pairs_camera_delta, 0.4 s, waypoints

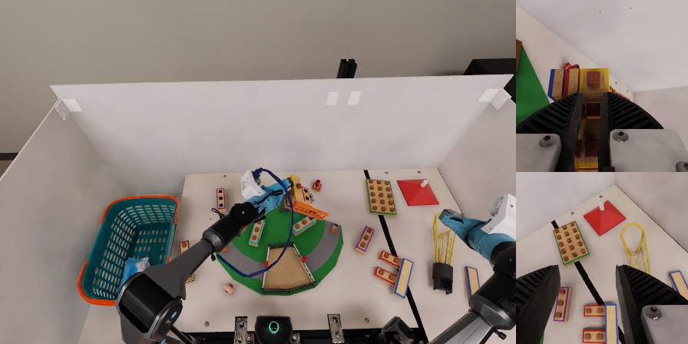R 494 121 645, 29 -14 95, 86 48 -19, 49. L 89 46 828, 58 -30 76, 52 -58 -63, 13. Camera 905, -1 -63 -78

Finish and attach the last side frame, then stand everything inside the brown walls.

R: position x=+64 y=+16 z=-3 rotation rx=-6.6 ry=+5.0 rz=-0.6 grip=+1 | L: position x=-5 y=-7 z=-17 rotation rx=+5.6 ry=+2.5 rz=+7.7 grip=-13
